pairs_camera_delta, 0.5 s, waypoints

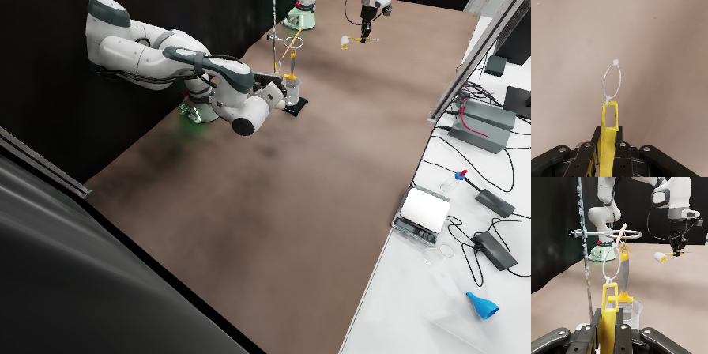R 42 -382 970, 32 -66 68, 95 25 -20, 17. L 529 -743 1294, 12 55 82, -11 83 -54, 17. Camera 868, -6 -54 -84

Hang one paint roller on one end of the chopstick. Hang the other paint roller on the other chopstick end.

R: position x=+20 y=-44 z=+15 rotation rx=+9.8 ry=+3.5 rz=-2.9 grip=-17 | L: position x=-20 y=-2 z=-18 rotation rx=+0.5 ry=+16.0 rz=+16.3 grip=-17
